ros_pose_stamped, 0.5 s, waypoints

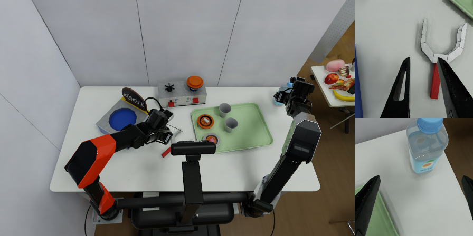R 457 -512 155, 76 -29 -58, -35 -94 1, 89. L 284 69 125, 51 -41 -75, -64 -77 -1, 29. Camera -169 40 955, 53 -2 -85, -1 -100 1
right_pose: {position: {x: 0.4574, y: -0.5119, z: 0.1547}, orientation: {x: 0.875, y: -0.159, z: 0.449, w: 0.085}}
right_gripper: {position: 0.0885}
left_pose: {position: {x: 0.2838, y: 0.0686, z: 0.1250}, orientation: {x: 0.881, y: -0.319, z: 0.331, w: 0.113}}
left_gripper: {position: 0.0292}

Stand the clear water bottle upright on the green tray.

right_pose: {position: {x: 0.4814, y: -0.5301, z: 0.1360}, orientation: {x: 0.873, y: -0.170, z: 0.448, w: 0.090}}
left_pose: {position: {x: 0.2964, y: 0.2706, z: 0.1709}, orientation: {x: 0.916, y: -0.153, z: 0.366, w: 0.058}}
left_gripper: {position: 0.0286}
